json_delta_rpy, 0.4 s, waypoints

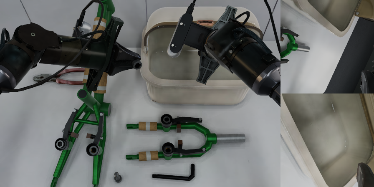R 470 -129 295, 64 -3 -77, 71 -38 60, 12. L 413 49 321, 29 -77 -57, 44 -42 80, 11. Camera -13 -8 852, 54 6 -84, 3 -100 -5

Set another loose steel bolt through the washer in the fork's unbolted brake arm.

{"right": {"position": {"x": -27.9, "y": 16.9, "z": 16.0}, "rotation": {"roll": -12.6, "pitch": 4.5, "yaw": 26.3}, "grip": 0.19}, "left": {"position": {"x": -16.6, "y": -38.7, "z": 13.0}, "rotation": {"roll": -10.7, "pitch": 12.5, "yaw": 4.0}, "grip": 0.00}}
